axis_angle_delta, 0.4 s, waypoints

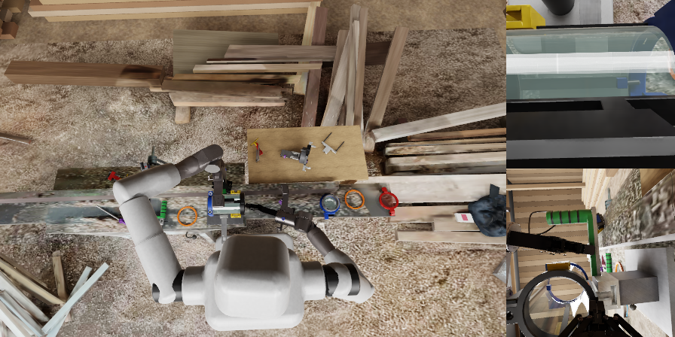R 294 24 121, 33 94 -9, -7 -7 -100, 0. L 367 128 119, -23 -1 -97, 0 100 -1, 24. Camera 55 -8 1349, 32 0 -95, -3 -100 -1

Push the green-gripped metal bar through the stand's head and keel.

right position: 0.0 0.0 0.0; rotation: -0.76 -0.03 -0.65 0.1
left position: -0.1 0.0 0.0; rotation: 0.46 0.52 -0.72 0.2; gripper: 3.5
